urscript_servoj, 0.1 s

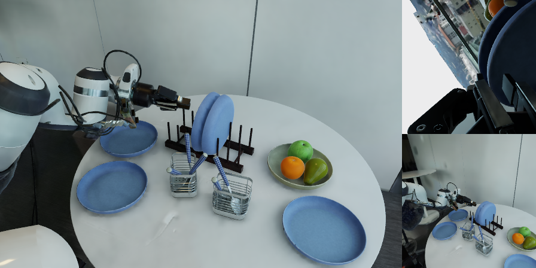R joints 54 82 -50 -55 -27 99 61, 732 125 219, 26 -95 -15, 52 27 -81, 30. Camera 10 -251 710, 73 33 -60, 41 -91 0
servoj([0.9487, 1.4354, -0.8784, -0.9562, -0.4793, 1.7237, 1.0574])
rq_move(170)

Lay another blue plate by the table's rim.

servoj([0.9373, 1.4296, -0.8950, -1.0145, -0.4860, 1.7880, 1.0748])
